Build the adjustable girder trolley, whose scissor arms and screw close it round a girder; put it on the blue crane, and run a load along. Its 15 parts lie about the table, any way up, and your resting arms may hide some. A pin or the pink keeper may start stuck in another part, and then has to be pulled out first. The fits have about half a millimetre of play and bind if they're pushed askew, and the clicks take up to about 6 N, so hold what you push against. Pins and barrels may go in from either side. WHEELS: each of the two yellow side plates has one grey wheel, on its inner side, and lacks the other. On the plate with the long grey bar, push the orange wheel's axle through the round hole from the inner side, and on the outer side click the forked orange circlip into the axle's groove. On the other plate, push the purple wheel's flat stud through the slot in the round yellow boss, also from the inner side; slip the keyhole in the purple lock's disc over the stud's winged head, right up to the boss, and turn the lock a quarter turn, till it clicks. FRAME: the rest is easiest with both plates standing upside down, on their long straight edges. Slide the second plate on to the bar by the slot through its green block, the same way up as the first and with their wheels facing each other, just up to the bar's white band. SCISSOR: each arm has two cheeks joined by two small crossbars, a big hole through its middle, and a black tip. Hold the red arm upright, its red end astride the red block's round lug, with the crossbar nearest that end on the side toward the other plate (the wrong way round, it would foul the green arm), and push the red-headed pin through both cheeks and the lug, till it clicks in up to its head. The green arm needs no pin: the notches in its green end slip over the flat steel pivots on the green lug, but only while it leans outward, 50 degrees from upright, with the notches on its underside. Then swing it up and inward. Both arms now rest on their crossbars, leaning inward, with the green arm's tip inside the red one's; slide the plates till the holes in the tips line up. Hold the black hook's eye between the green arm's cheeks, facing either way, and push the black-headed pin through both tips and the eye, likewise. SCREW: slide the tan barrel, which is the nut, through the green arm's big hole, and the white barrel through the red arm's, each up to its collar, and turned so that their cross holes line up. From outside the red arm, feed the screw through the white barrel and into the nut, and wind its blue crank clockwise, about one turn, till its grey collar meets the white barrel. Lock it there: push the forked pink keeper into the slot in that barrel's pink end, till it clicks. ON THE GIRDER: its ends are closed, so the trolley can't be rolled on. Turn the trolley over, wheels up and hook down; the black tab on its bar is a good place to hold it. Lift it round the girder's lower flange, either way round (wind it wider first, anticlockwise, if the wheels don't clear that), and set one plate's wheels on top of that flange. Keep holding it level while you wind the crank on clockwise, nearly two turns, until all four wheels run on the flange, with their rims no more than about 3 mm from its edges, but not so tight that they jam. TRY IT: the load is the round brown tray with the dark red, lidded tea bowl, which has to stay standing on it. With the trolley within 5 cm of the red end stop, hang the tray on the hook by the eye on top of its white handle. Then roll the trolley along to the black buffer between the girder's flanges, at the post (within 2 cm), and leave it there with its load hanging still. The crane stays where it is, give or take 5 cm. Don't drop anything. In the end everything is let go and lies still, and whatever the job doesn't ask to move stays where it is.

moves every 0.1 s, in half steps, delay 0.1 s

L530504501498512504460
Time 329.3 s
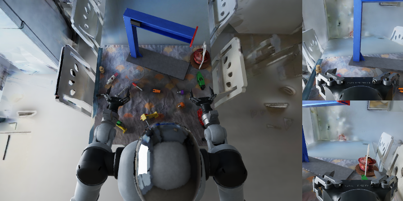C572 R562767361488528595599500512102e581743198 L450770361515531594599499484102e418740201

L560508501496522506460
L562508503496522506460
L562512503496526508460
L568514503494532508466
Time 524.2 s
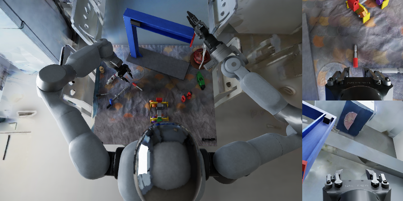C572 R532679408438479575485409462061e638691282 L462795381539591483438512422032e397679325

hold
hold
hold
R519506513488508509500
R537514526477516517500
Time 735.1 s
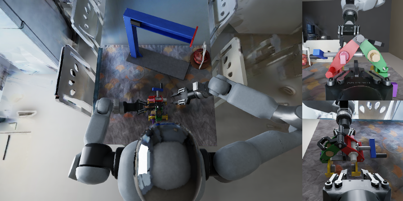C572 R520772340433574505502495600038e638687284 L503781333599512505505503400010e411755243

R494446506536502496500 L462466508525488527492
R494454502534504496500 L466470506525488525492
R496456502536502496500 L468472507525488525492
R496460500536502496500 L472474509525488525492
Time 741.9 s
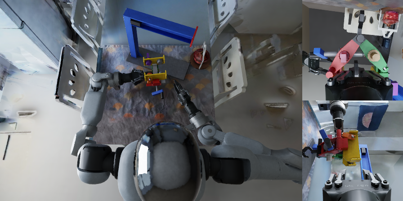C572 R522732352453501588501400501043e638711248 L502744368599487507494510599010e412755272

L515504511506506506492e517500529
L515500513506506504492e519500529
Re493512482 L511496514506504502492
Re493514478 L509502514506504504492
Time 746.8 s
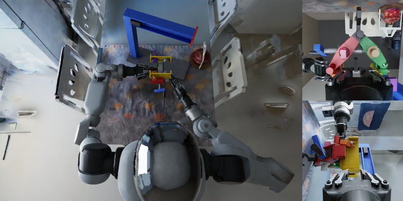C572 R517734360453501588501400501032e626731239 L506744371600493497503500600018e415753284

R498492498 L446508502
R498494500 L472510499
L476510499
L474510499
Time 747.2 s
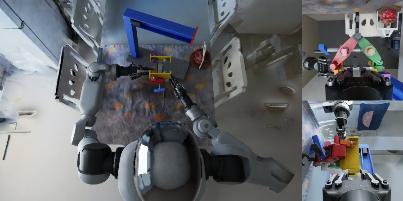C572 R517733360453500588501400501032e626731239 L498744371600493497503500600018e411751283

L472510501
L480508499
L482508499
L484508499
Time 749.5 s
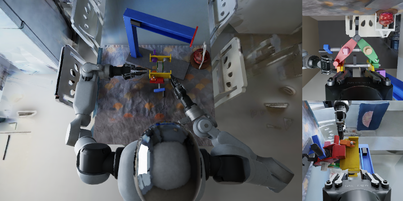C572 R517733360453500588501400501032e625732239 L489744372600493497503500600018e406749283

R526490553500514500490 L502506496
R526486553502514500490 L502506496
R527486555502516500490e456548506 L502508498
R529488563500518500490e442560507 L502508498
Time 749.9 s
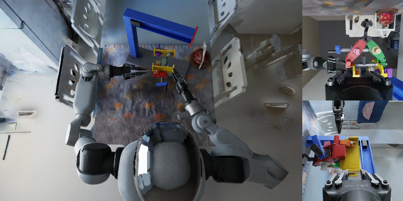C572 R521732369460500592500400501032e622736242 L489744372600493497503500600018e406749283

R528488553500516502490 L502506498
R528486553502518502490 L512494499488496499510
R531486563502520502490e439550523 L520482501478490497510
R524488553502516502490e435550515 L520480497482490497507
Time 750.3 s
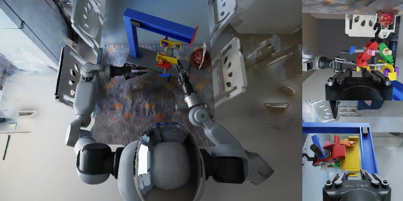C572 R527730381473500596501400500032e612746245 L491743372600493500500506600023e406749281

R526490553500516502490 L518482495482490497500
R531490561500516500490 L520482499478490497500e519520467
R527486555502512500490e443532525 L518488497482492497500e525520473
R513492527500506500490e446530498 L518484499480490497500
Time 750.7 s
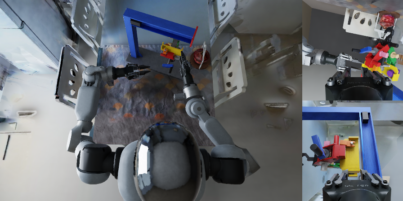C572 R532727392483500599501400500032e602753250 L494740373599491509493522597027e408752275

R506500508 L518486501472486497500
R502504500 L524482497470484495500
Re477510485 L524482495470484495500e534524456
Re471512481 L522482495472486495500
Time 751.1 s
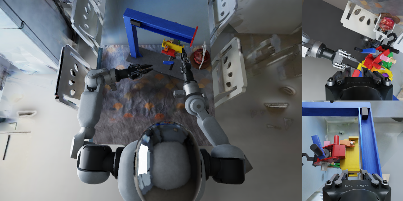C572 R533727394485500599502400500032e595757250 L498737374597492522483542589027e412756267

R504502500 L520482499472486495500
R504502500 L520486499470486495500
L522484497470484495500
Re479508489 L522484497472484495500e449482474
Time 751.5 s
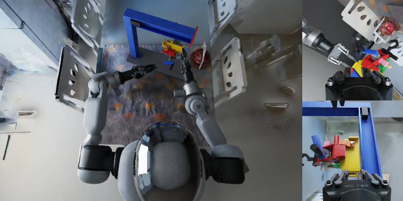C572 R533727394485500599502400500032e592758248 L502734375593494535476562574027e419760260

Re477508487 L526494493472488497500
L526498493470488497500
L526494493470486497500e480492491
L526494495470486497500e496498494
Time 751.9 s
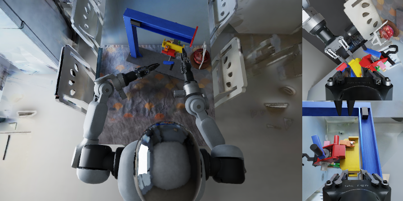C572 R533727394485500599502400500032e589759247 L505732376588500547471578555027e414758256

L528494495470486497500
L526494495472486495500
Re488504495 L522490495476488495500e498498508
Re488504495 L514492499484492497500e469486517
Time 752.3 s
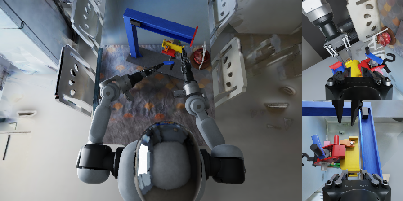C572 R533727394485500599502400500032e589759247 L510731376583509555469589532027e417759255

L516498497488496501500
L518502499486494499500
L520498499486492499500
L518498499486494499500e515506513
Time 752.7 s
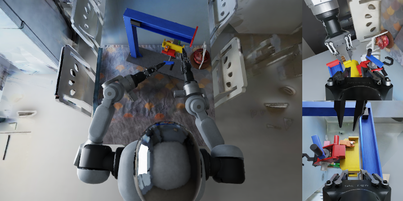C572 R533727394485500599502400500032e588760246 L512731377580515559468593520027e416759258

L514496497492496498500e508502510
L506498500
L504500498
hold
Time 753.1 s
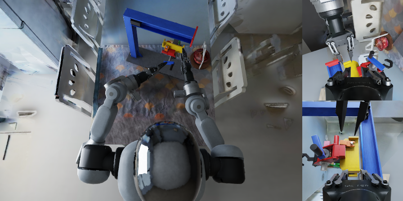C572 R533727394485500599502400500032e588760246 L514730377578517560468594514027e418759259

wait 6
R500492500
R502482500
R502470500
R502466500
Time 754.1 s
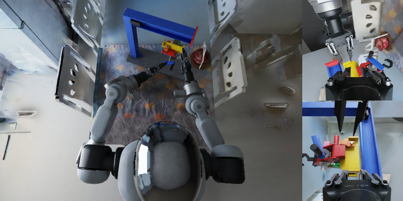C572 R533726394485501599502400501032e588760247 L514730376578517560468594514027e418759259

R500468500
R502468502
R502466502
R502466500
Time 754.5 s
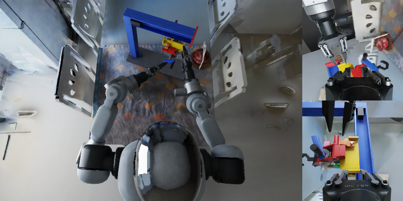C572 R533721394485501599502400501032e588760250 L514730376578517560468594514027e418759259

R500466500
R500466500
R502474502
R502482502
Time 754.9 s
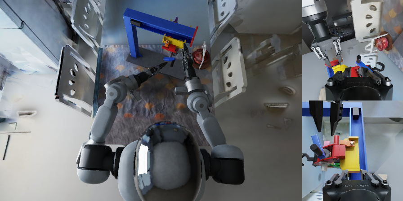C572 R533715394485501599502400501032e588760253 L514730376578517560468594514027e418759259

R502488500
R500488500
R500490500
R502492502
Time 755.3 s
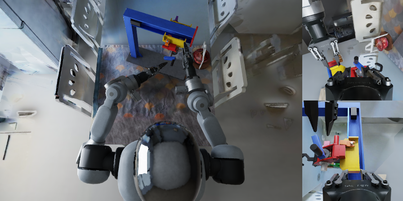C572 R533714394485500599502400501032e588760254 L514730376578517560468594514027e418759259

R502496500
R500496500
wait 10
R502498502498502500490
R502498504
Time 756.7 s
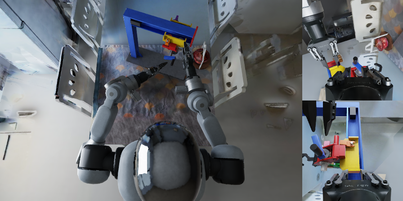C572 R534713394486500599502400501032e588760254 L514730376578517560468594514027e418759259

R500498504
hold
R500504508
R503504512
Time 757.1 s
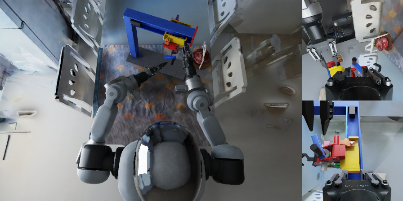C572 R534712395486500599502400501032e587760256 L514730376578517560468594514027e418759259

R505504512
R507502514
R507504512
R506504510
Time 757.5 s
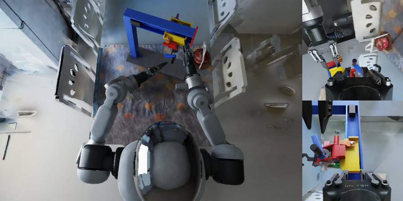C572 R534712397486500599502400501032e587760257 L514730376578517560468594514027e418759259

R504504506
R502504504
R502504502
R502504502
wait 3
L521504513498500500500
L537506524
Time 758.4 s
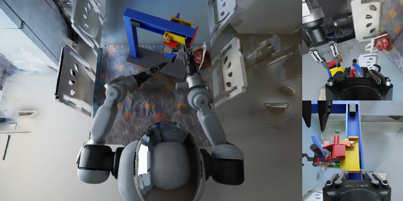C572 R535713397486501599502400501032e587760258 L515731377578518560468594514027e419759260

L539504524498500500500
L521504515
L517502511
L517504513
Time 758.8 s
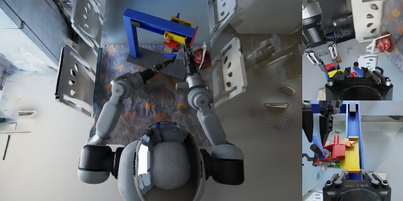C572 R535713397486501599502400501032e587760258 L521731381578519560468594513027e423761265

L519504513
L515504511
L514502509
L512502509
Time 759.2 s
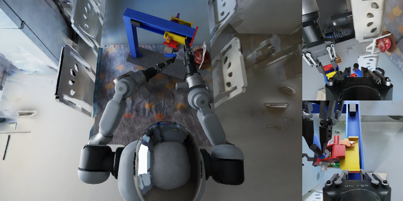C572 R535713397486501599502400501032e587760258 L524732383578519560468594513027e427761267

L512502509
L508502506
L504502504
L504502504
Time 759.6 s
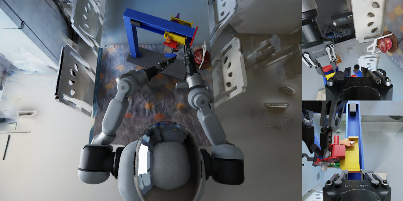C572 R535713397486501599502400501032e587760258 L526733385578519560468594512027e430762268

L504500502500502500473
L502498500500502498473
L500498502500500500484
L498498502500500500488
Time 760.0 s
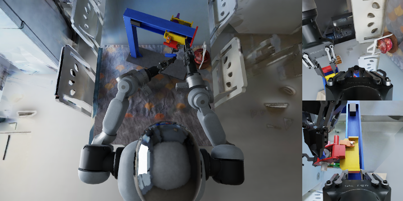C572 R535713397486501599502400501032e587760258 L527733385578519559468594513013e431762268

L498498500500500500488
L498498500500500500488
hold
hold
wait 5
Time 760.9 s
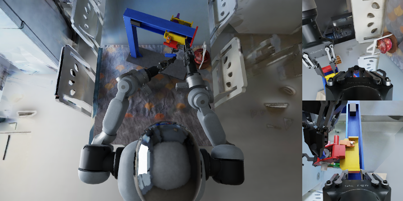C572 R535713397486501599502400501032e587760258 L527733385578519559468594512014e431762268

hold
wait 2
L504512500
L508526498
L504536498
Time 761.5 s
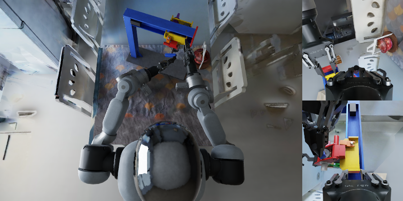C572 R535713397486501599502400501032e587760258 L527734385578518559468594513014e431762268

L498538500
L488534503
L482532505
L476526509e470494499
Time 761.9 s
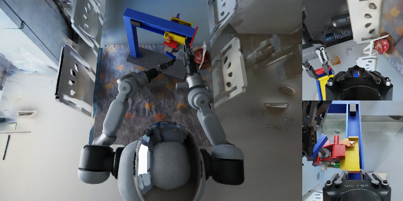C572 R535713397486501599502400501032e587760258 L526739385579518559468594513014e430762265

L474520509e468492501
L474510509
L476502509
L474494509
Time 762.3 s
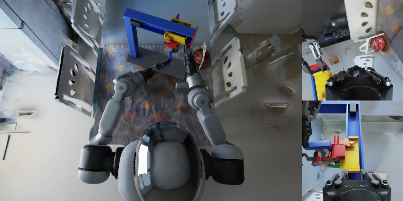C572 R535713397486501599502400501032e587760258 L521742386578519559468594513014e426761265

L476488509
R500500500 L480482507
R500500498 L484478505
L492474502
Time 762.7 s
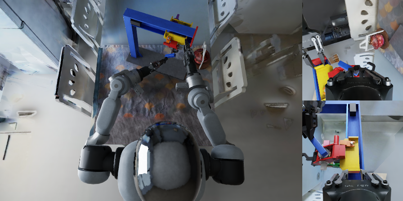C572 R535713397486501599502400501032e587760258 L516739388578519559468594512014e423760266

L496472500e487494517
L504470498e491494516
L510472496
L518474491
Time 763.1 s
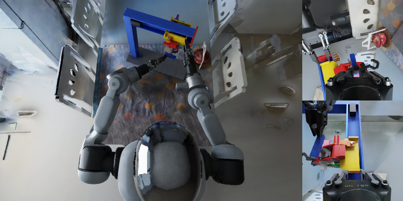C572 R535713397486501599502400501032e587760257 L515734388578519559468594512014e422759269

L524478489
L527484487
L531488487
L531498487
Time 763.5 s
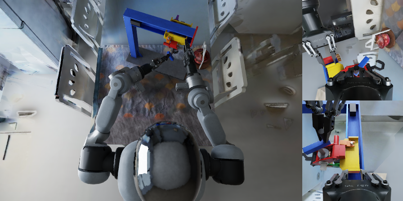C572 R535713397486501599502400501032e587760257 L519730387578519560468594512014e424760270

L531504485
L529514487
L527520487
L522528489
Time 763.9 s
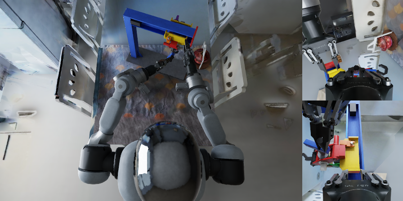C572 R535713397486501599502400501032e587760257 L524731385578519560468594513014e428761269

L518532491
L510536494
L504538498
L496538500
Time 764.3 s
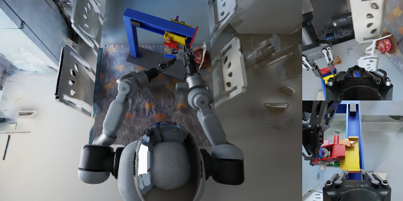C572 R535713397486501599502400501032e587760257 L527736384578518559468594513014e431762265

L492536502
L484532505
L478526509
L472520511e470492501
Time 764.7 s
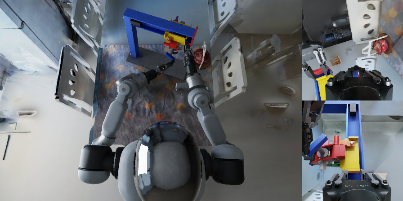C572 R535713397486501599502400501032e587760257 L525741384579518559468594513014e429762263

L472514511e468492503
L472504511
L474498509
L476490509
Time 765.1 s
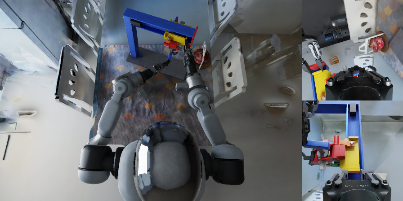C572 R535713397486501599502400501032e587760257 L519743386578519559468594513014e424761264

L480484507
L482478507
L488474505
L496472500
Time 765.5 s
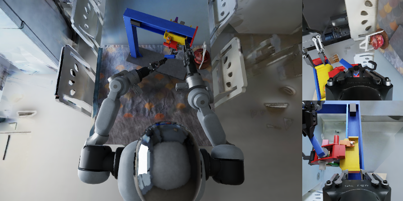C572 R535713397486501599502400501032e587760257 L515739387578519559468594512014e422760265

L502470498e491494516
L508472496e493496514
L512480493
L514484493
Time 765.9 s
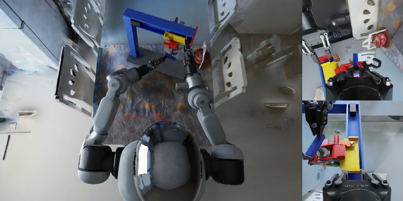C572 R535713397486501599502400501032e587760257 L515734387578519560468594512014e421759268

L510490496
L512492495
L514494493
L518492491
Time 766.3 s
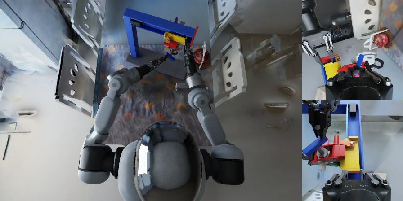C572 R535713397486501599502400501032e587760257 L517732387578519560468594512014e422760269

L518494491
L514496493
L508500496
L506500498
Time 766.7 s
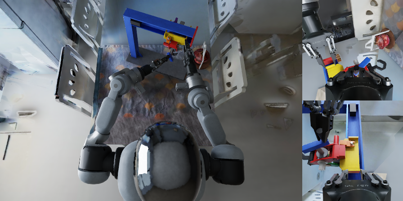C572 R535713397486501599502400501032e587760257 L519731386578519560468594512014e423760269

L506500498
L506500498
L504502498
L504502498
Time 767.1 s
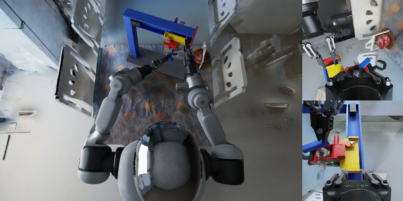C572 R535713397486501599502400501032e587760257 L519731386578519560468594512014e423760269

L504502498
L504502498
L504502498
hold
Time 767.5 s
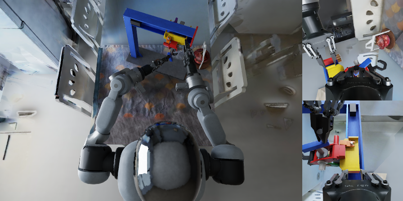C572 R535713397486501599502400501032e587760257 L519731386578519560468594513014e423760269

hold
hold
hold
hold
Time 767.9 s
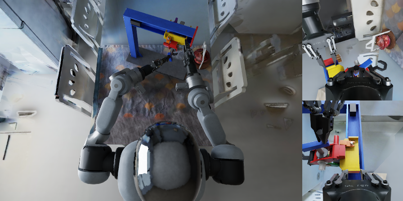C572 R535713397486501599502400501032e587760257 L519731386578519559468594513014e423760269

R500502500
hold
R500502500502498500514 L500502500498500500514
R500502500502498500513 L500502500498500500514
R502502500500500500511 L498500500500500500511
R500512500 L498496500
R500512500 L498496500
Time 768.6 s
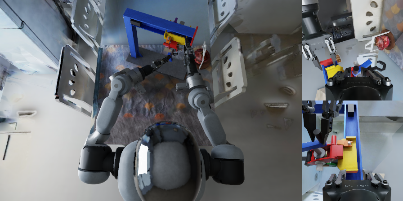C572 R535712397485499599502400499043e587760257 L519732385578519559468594512025e423760269

R500510500 L498496502
R500512500 L498496502
R501512484 L484492491
R505512472 L473490483
R505510470 L469490483
